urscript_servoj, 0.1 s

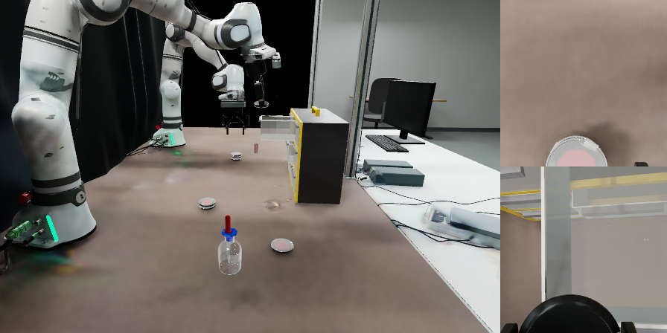R joints 34 17 3 -92 3 126 38, 564 -79 345, 20 22 -96, -1 -97 -22, 62. L joints 24 9 -58 -137 -1 147 62, 428 224 148, 0 -18 -98, -100 4 -1, 81. Camera 557 -1227 462, -3 95 -32, 100 4 1
servoj([0.5964, 0.2893, 0.0508, -1.6136, 0.0473, 2.1922, 0.6572]) # right
rq_move(77) # right
servoj([0.4270, 0.1602, -1.0099, -2.3915, -0.0251, 2.5718, 1.0799]) # left
rq_move(22) # left

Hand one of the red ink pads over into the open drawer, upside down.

servoj([0.6213, 0.3654, 0.0323, -1.4813, -0.0374, 2.0705, 0.6923]) # right
rq_move(193) # right
servoj([0.3539, 0.1959, -0.9318, -2.3601, 0.1358, 2.5113, 0.9469]) # left
rq_move(24) # left
